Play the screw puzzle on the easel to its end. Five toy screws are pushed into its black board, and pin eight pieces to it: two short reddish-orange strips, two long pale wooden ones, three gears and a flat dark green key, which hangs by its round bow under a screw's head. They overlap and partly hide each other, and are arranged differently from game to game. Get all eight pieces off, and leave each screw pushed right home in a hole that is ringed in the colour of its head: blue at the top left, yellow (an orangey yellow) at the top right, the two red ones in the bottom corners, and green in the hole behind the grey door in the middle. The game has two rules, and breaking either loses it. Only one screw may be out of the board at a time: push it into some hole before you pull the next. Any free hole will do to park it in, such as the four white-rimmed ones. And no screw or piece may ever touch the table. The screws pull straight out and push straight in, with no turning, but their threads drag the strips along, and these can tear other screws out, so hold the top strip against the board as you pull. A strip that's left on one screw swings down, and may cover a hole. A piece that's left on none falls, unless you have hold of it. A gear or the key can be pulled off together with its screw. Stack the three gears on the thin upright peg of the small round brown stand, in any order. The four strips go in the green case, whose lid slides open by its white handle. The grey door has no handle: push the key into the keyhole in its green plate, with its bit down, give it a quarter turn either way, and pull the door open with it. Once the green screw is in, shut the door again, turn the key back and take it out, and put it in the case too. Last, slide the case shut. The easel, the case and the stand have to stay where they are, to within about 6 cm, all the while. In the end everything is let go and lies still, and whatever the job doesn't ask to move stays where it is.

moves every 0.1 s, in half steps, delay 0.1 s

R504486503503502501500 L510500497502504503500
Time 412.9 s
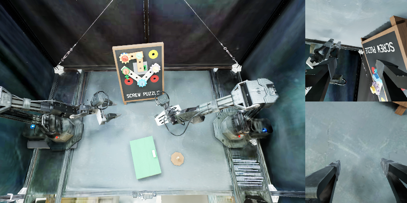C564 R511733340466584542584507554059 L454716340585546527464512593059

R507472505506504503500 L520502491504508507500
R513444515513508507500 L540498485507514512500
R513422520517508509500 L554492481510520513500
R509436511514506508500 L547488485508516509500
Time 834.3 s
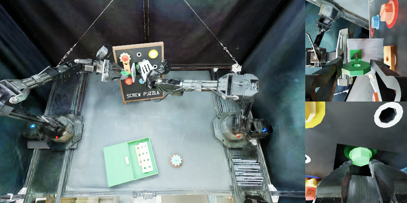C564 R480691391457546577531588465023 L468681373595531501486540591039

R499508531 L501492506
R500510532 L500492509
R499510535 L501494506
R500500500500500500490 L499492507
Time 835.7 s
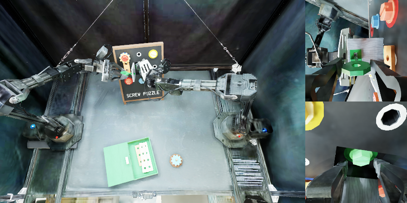C564 R480691392456546578531589465038 L468681373595531501486538591039

R503486469
R503480452 L499498503
R504478442 L499498503
R504478438
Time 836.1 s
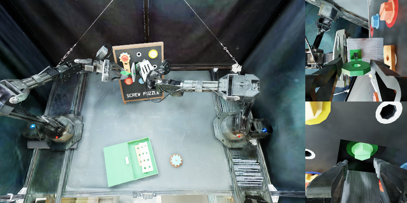C564 R481688388457545578530589465038 L468681373595531501486538591039

R507478439
R507480439
R508480441499496498500
R510476453498492492495
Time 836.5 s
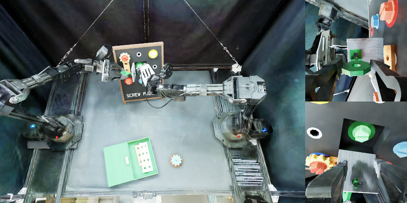C564 R482683378456545578530589465038 L468681373595531501486538591039

R512472464497488490495
R518470488495484482492 L503498498
R524470505494482478494 L505498497499496503490
R529468523493478474491 L512498498499490507490
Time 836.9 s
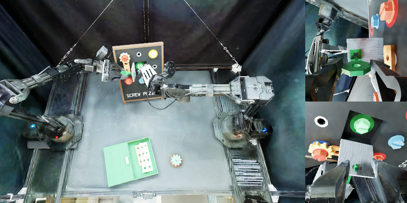C564 R484680374455551574541585467031 L468681373595531502486538591039

R531464535492476473494 L514496497500484512490
R528462534489476472492 L520494498501478518490
R529460532489476472495 L521494500500474521490
R526470529488474470492 L523494501503474521490
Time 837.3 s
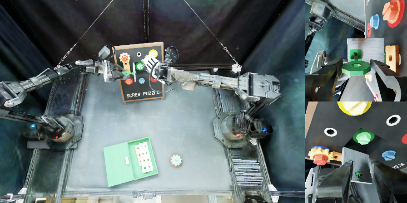C564 R491674380456564563566571473019 L471680372591539513471540587039

R524478530487474468494 L524494505506472522490
R525478532487476468492 L525500507507474521490
R524478530487476468495 L525506509507476521490
R524478530487474468495 L524504510511480519490
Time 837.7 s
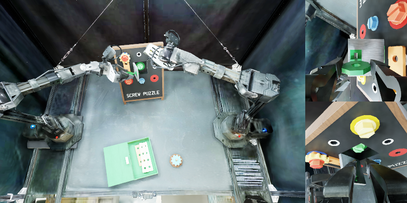C564 R497669385460575553581556481010 L474680372584548525454540579040

R524476530487474468500 L524502510512482516490
R524478530487474468494 L525502511514484517490
R525478532490476469500 L524504510514486517490
R519480526491480475500 L525504509517484518490
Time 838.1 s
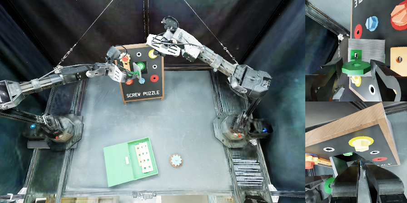C564 R504663392470586541594535495000 L477680373575556536438538569040

R514484522491482480500 L526500510517482518490
R505492513495488487500 L526504510516480521490
R499500507495492491500 L527504512517478522490
R495504503496496497500 L527506512517474522490
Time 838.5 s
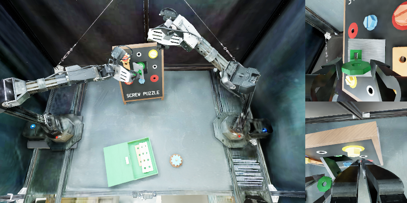C564 R507660395476590537597525501000 L480680374565560546427534559040

R492506502 L526506513519472521490
R494506501 L526508513519472521490
R492506502 L526510513519472521490
R493506499 L524508514519470521490
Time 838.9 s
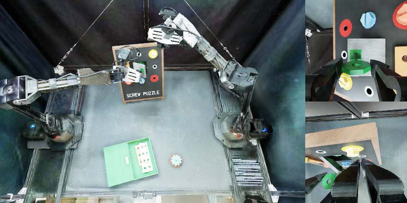C564 R507659395476590536597525502000 L484681376548564559413525544040

R491506500 L521510513519470521490
R491508500 L519506514521470521490
R491508500 L519510514521468521490
R491508500 L516508516521468521490
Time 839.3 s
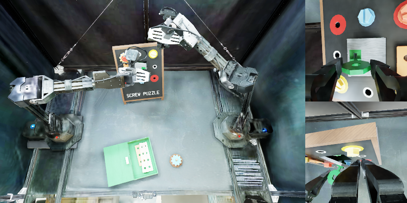C564 R507659395476590536597525502000 L487683379526565572403513523040

R492508502 L514504517521468521490
R491506500 L513506515521470521490
R491506500 L510506517521472521490
R491508500 L508502514519480514490
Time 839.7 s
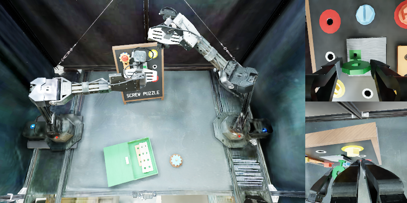C564 R507659395476590536597525502000 L488685382507563577400503506040

R489508501 L509500511518486513490
R490508499 L507500512518486515490
R491508500 L504498511515492519490
R491508500 L505496509514498522490
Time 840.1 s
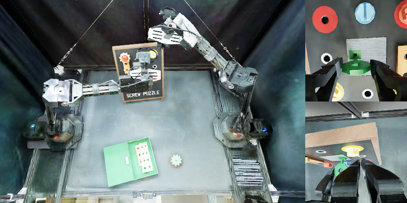C564 R507659395476590536597525502000 L489686383493560580400496494040

R491508500 L502498508512508530490
R491508500 L500496509511514535490
R491508500 L502494508507518542490
R491508500 L502494508507518542490
